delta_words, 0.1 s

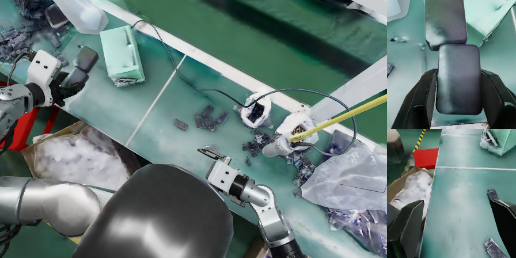R 4 627 49, -83 34 45, 48 0 88, 62. L -294 599 252, 40 71 58, 82 0 -57, 39. Camera 728, 0 98 21, 100 0 0

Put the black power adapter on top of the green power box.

R right 0 tipaway 0 open 1 L right 11 up 1 away 6 ccw 3 close 39
